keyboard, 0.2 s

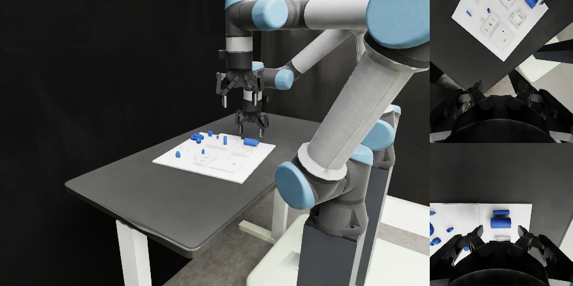R 157 464 1292, 0 100 0, 89 0 -46, 85. L 74 239 931, 3 100 -3, 98 -2 22, 85. Camera 527, 0 37 93, 100 0 0

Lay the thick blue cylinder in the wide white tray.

R> f1
